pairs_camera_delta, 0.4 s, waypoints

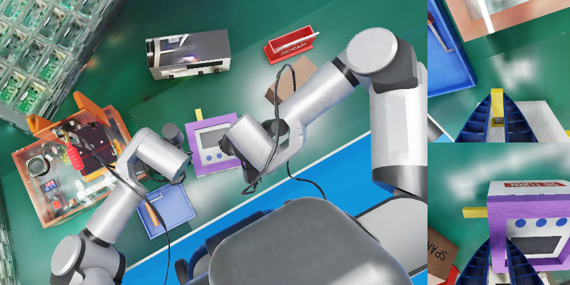R 70 -9 980, -5 -2 100, -97 22 -4, 22. L -108 65 1021, 3 15 99, -22 -96 15, 16. Camera 1071, 0 -16 -99

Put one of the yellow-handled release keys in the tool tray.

R: position x=+0 y=+0 z=+0 grip=-22 | L: position x=-20 y=+8 z=-1 rotation rx=-0.1 ry=+0.0 rz=-0.2 grip=-16
